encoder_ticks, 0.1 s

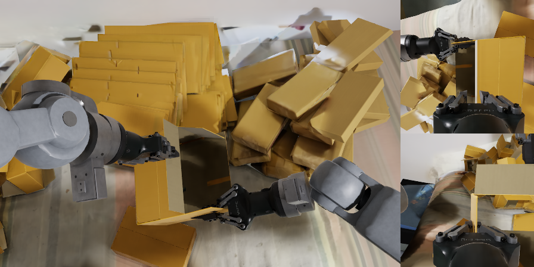R joints -2 43 -59 104 43 4 -49, 310 68 215, -28 87 -41, 92 37 16, 3. L joints 73 63 -33 -133 -14 -18 9, 381 132 336, 36 -38 -85, -19 86 -47, 26. Camera 101 6 995, 46 11 -88, 23 -97 0
2029,2536,1378,3232,2534,2092,1494,3,2883,2769,1671,529,1891,1848,2153,26

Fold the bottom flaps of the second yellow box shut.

2029,2537,1379,3230,2534,2091,1494,0,2855,2773,1667,492,1872,1856,2157,26
